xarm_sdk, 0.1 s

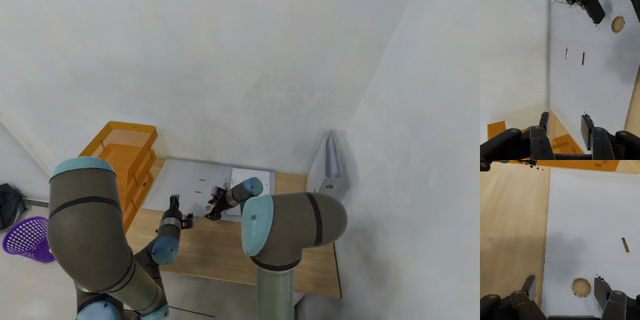R 502 112 32, 7 64 -76, 100 -4 5, 69. L 467 240 132, 87 20 -44, -45 1 -89, 40. Camera -62 -56 986, 69 4 -73, 10 -99 4
right.set_servo_cartesian([502.4, 112.2, 32.4, 176.0, -40.2, 90.4])
right.set_gripper_position(672)
left.set_servo_cartesian([466.8, 240.0, 132.4, -116.4, 5.6, -79.6])
left.set_gripper_position(389)

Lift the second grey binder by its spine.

right.set_servo_cartesian([502.3, 112.2, 27.6, 176.0, -40.2, 90.3])
right.set_gripper_position(670)
left.set_servo_cartesian([466.8, 240.2, 132.6, -116.3, 5.6, -79.5])
left.set_gripper_position(391)
